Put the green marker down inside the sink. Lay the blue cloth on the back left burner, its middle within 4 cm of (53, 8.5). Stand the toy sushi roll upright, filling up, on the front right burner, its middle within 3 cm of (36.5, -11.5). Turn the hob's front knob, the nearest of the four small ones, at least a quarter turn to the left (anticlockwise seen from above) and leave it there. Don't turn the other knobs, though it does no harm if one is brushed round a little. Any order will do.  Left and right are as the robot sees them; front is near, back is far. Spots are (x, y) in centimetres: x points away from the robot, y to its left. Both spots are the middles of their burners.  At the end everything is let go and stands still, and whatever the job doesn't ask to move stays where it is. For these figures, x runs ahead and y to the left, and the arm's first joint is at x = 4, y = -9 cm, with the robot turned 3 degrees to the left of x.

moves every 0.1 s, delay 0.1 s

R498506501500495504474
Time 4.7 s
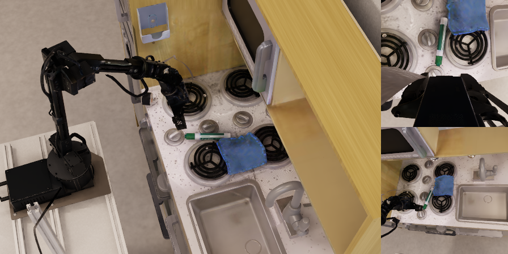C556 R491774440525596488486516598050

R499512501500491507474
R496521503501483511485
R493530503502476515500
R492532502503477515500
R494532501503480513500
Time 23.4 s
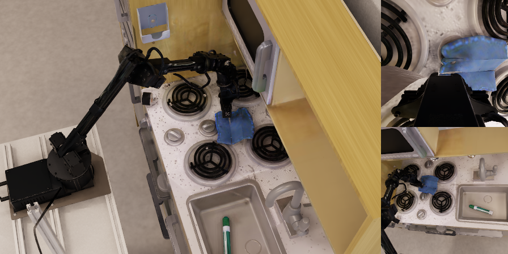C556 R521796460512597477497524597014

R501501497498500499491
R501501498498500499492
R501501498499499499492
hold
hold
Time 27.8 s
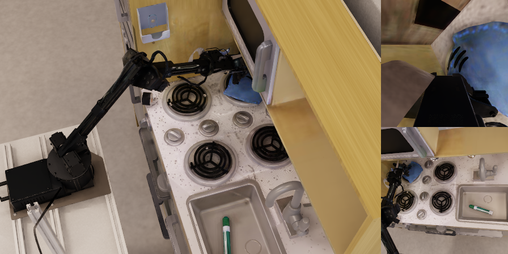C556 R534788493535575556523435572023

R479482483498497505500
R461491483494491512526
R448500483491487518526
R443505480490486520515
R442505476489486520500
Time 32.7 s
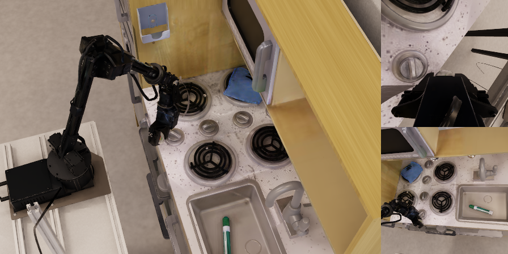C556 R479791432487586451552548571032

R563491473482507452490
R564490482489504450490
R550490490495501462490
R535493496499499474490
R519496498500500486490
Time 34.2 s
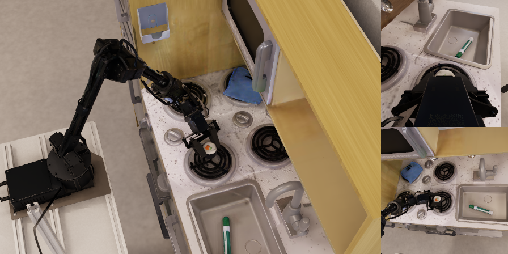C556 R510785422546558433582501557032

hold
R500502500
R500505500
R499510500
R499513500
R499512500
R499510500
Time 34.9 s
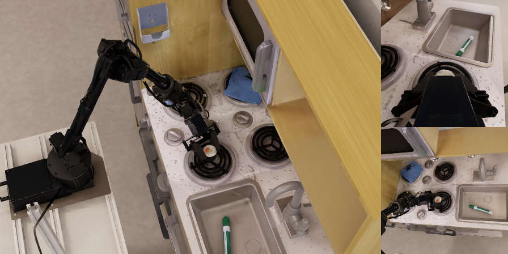C556 R510788422546557432583500556032

R500505500501499500519
R500502500501499500519
R499501500500500501516
hold
hold
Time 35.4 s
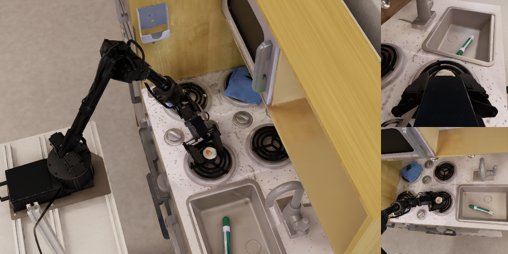C556 R510789422547556432582500557049

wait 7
R497493503
R495485506
R494470509
R494459511500500498500
R495460509
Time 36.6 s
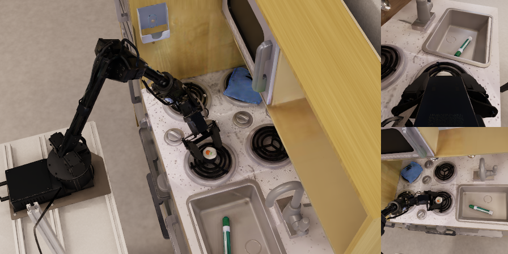C556 R509784423545557432583502556049

R496468506
R497482502
R498493501
R498498501
R498498501
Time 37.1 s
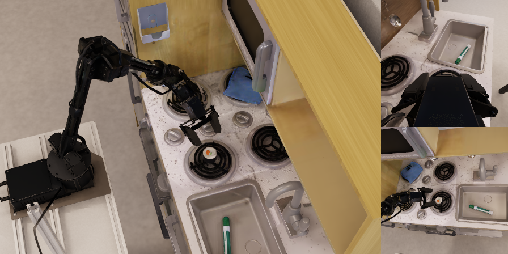C556 R508774425547557432582499557049

R498499501
R498499501
R498499501
R499499501
hold
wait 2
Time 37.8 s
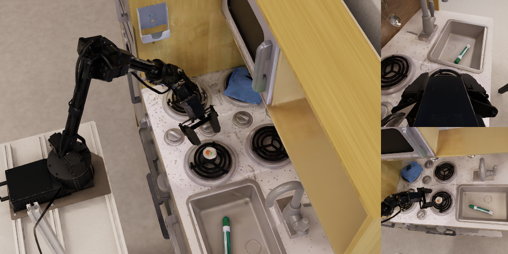C556 R508773425547557432582500557049

hold
hold
hold
hold
hold
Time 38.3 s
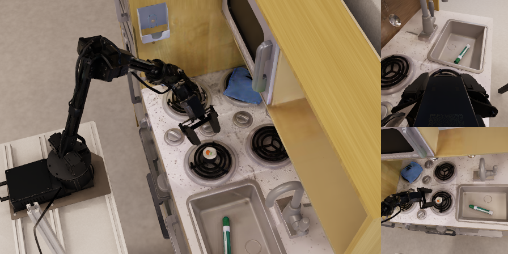C556 R508773425547557432582500557049

hold
hold
hold
hold
hold
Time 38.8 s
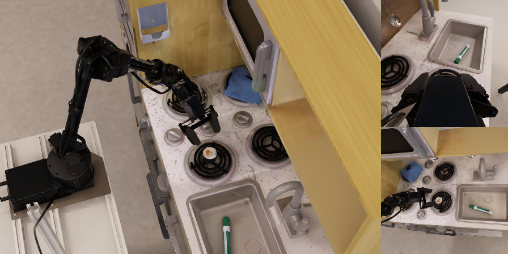C556 R508773425547557432582500557049

done
